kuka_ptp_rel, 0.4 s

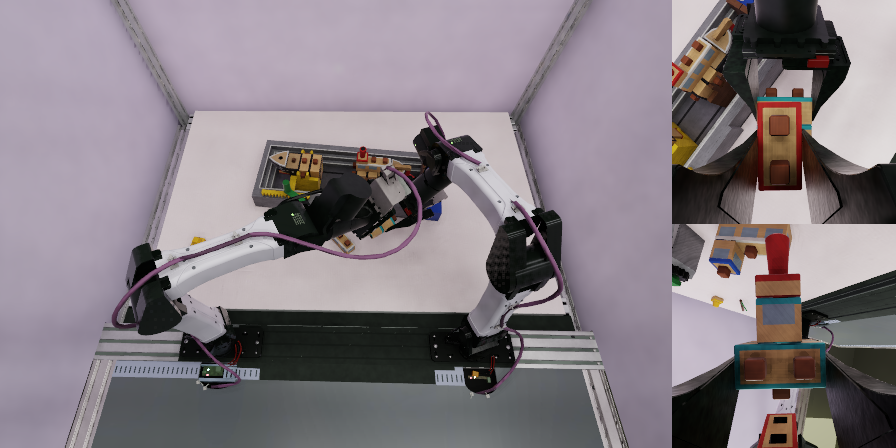R joints 18 100 86 -71 -32 76, 270 -89 173, -10 53 -84, -83 -51 -22, 63. L joints -62 84 77 -22 -10 9, 237 -63 253, 56 -67 -49, -82 -52 -23, 31. Camera -168 6 935, 48 2 -88, 2 -100 -2

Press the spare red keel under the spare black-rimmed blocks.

R: GRIP(22.1)
L: PTP_REL {A1 0.39, A2 0.17, A3 -2.17, A4 2.61, A5 0.38, A6 0.16}
L: GRIP(0.0)
